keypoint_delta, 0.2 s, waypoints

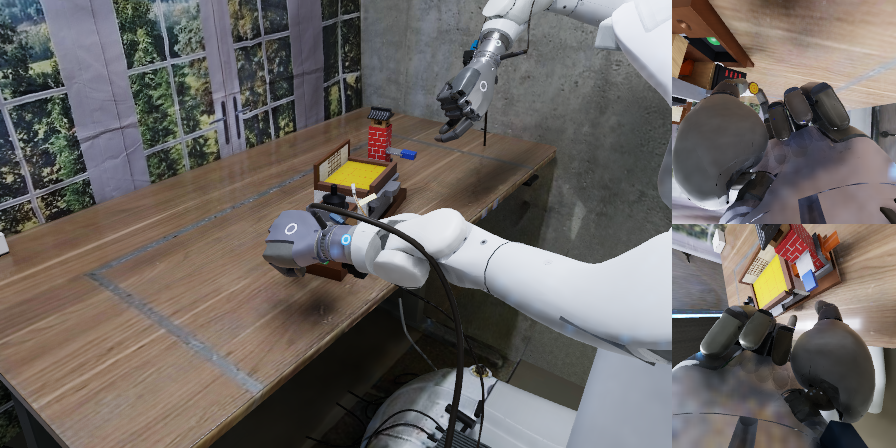R 226 363 1088, -66 69 28, 37 -2 93, 35, tips -71 -138 230, -68 -182 230, -38 -144 129, -10 -143 128, 2 -156 117. L -65 469 781, -4 79 61, -100 -2 -4, 15, tips -59 152 219, -60 176 221, -30 148 125, -9 148 127, 6 160 114. Camera 550, 0 48 88, 100 0 0

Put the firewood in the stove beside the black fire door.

R500500500498500496501500504t500499500m500500500 L510514506537502501506501494t500500500i500500500
